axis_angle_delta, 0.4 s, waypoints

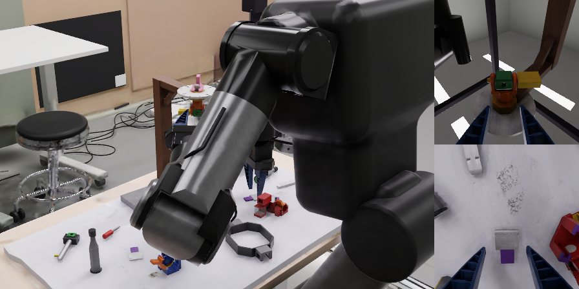R 371 -192 28, 0 0 -100, -92 39 0, 48. L 360 30 307, 66 -71 24, 74 68 -1, 33. Camera -554 884 768, 65 -65 -40, -71 -70 0

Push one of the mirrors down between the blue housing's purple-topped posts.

right position: -0.1 0.0 -1.0; rotation: -0.42 0.72 0.55 0.2; gripper: 4.8
left position: 0.0 0.0 0.0; rotation: 0.77 0.04 -0.64 0.1
